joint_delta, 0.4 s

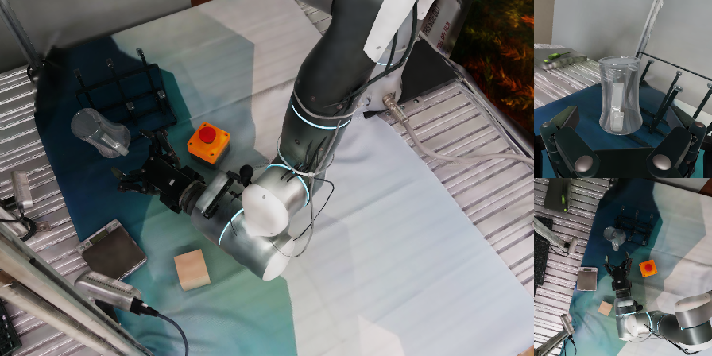R joints 36 -56 -4 111 -80 4 149, 643 -49 115, 41 -91 -5, -86 -41 31, 92. Camera 642 560 998, -24 -40 -88, -88 47 3

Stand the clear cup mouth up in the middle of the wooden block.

R467491477499462535501501
